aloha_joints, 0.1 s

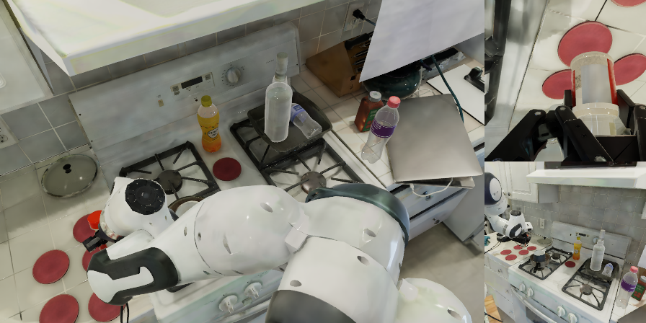R joints 41 18 9 -124 18 173 -5, 460 517 129, 28 46 -85, -63 75 20, 45. Camera -4 260 959, 60 -11 -79, -18 -98 0
[0.714, 0.320, 0.148, -2.160, 0.322, 3.025, -0.083, 0.52]

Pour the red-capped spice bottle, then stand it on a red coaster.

[1.003, 0.487, -0.097, -2.108, 0.209, 3.295, 0.027, 0.05]
